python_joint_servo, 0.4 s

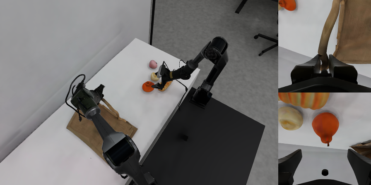R joints -5 94 -13 -23 -37 6, 297 -245 120, 72 25 -65, -35 94 -2, 98. L joints -16 107 -98 -21 64 -11, 420 121 281, 25 -41 -88, 0 91 -42, 16. Camera 13 324 1021, 30 -41 -86, -81 -59 0
right.servo_j([-0.084, 1.649, -0.223, -0.393, -0.641, 0.099])
right.gripper.move(0.098)
left.servo_j([-0.285, 1.872, -1.704, -0.359, 1.109, -0.200])
left.gripper.move(0.016)

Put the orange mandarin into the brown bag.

right.servo_j([-0.073, 1.718, -0.216, -0.368, -0.713, 0.076])
right.gripper.move(0.099)
left.gripper.move(0.011)
